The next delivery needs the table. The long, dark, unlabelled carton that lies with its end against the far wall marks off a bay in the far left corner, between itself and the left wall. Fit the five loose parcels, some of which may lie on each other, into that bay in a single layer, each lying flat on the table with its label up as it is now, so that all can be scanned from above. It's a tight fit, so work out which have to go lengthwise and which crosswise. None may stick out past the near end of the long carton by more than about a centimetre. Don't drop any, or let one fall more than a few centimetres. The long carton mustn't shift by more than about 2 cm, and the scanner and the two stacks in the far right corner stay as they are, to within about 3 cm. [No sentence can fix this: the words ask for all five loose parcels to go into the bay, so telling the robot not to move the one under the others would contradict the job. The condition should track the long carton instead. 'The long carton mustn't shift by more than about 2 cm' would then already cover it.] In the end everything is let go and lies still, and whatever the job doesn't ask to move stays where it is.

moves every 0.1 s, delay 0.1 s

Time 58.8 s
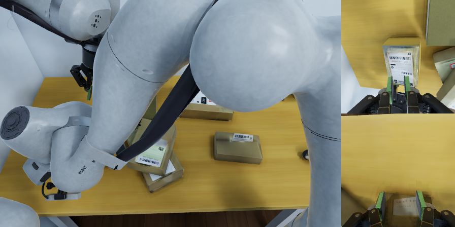C549 R437672336513597521401514497056e521536308 L440630374476596487597524497022e423511281

R492501526501504499500 L482456490498501494506
R491502532501505499500 L483455490498501494507
R491503535501506499500 L483455491498501494506
R491502538501506498500 L484454492498502493507
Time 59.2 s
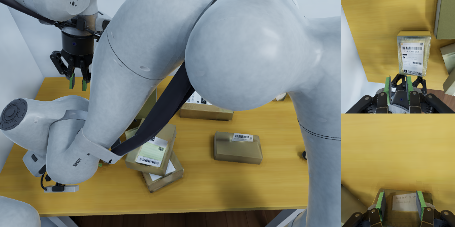C549 R436672341515597521401515502056e520538310 L432617373477597488597523498032e420510272

R493502539501505498500 L484453494498502493507
R494502540501503498500 L485453496498502493507
R495502539 L485453497498502493507
R497502539 L486453497497502493508
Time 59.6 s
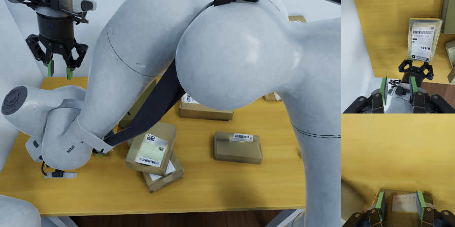C549 R435672351518596520402517507056e519541313 L424605371478597490598522499042e419510263

R498501539501500499500 L485452497497502493507
R499501539502500498500 L486452498498502493507
R499500544502500498500 L485452499498502493500
R498501548502500497500 L485452498498502493500
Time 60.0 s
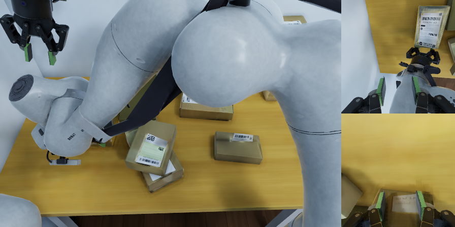C549 R436672361520596520402519507056e518545316 L415590370480598490598520500049e417510258

R497501539 L492464499498503494500
R498502542502498498500 L497472500498503494506
R499502544502497498500 L501479501498503495506
R501501551502496498500 L504486501497503495506
